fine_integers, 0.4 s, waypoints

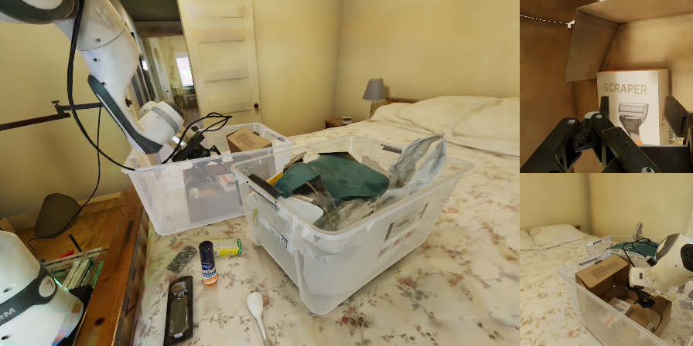R 445 388 61, 59 -15 -79, -80 -6 -59, 57. Camera 394 -385 431, 24 86 -45, 95 -31 -8
44478,38780,6092,-19215,18924,-7921,5659

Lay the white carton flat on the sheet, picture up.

45219,39056,-1414,-19089,18925,-8098,5627
